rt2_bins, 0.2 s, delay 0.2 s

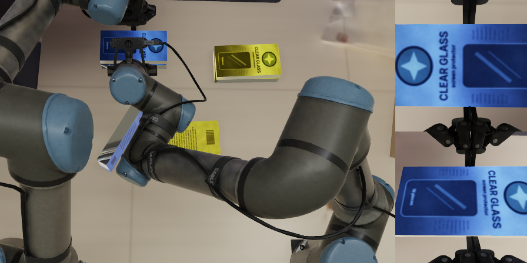R 523 96 60, 54 2 -84, 3 -100 0, 0. L 635 99 71, -10 0 -100, -3 100 0, 0. Camera 1 -1 1236, 28 -6 -96, -1 -100 6

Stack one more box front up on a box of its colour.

0 128 128 123 128 128 128 254 128 128 124 128 129 127 255
